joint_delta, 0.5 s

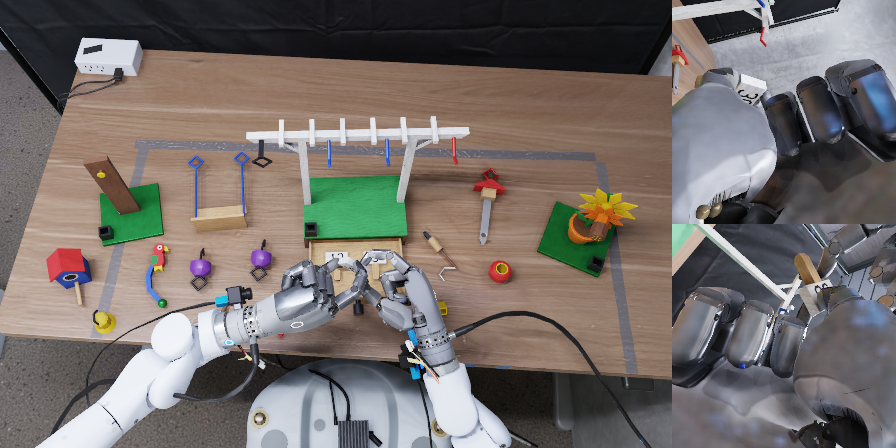R joints -79 -21 -23 -97 -16 42 -22, 387 4 220, 28 96 11, -95 29 -10, 8, tips -42 -157 230, -39 -171 231, -20 -146 137, 1 -146 132, 19 -154 122. L joints 72 56 27 -117 126 25 44, 389 30 231, 89 -44 -10, -30 -74 60, 32, tips -35 149 233, -34 190 234, -8 146 136, 12 148 131, 31 153 121. Camera 26 25 1133, 43 2 -90, 5 -100 0

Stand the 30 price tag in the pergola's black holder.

R541482498486512424568492 L593563461462490564496504i500499500m500500500r500500500
